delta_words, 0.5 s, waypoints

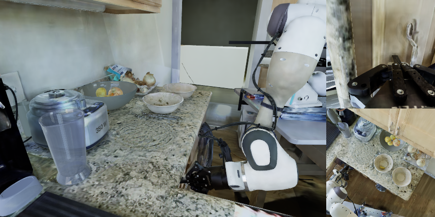R 60 487 547, -89 34 31, 33 94 -10, 0. Camera 384, 0 37 93, 100 0 0

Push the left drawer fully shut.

R right 42 up 22 near 10 tipnear 1 cw 1 tipright 1 open 15
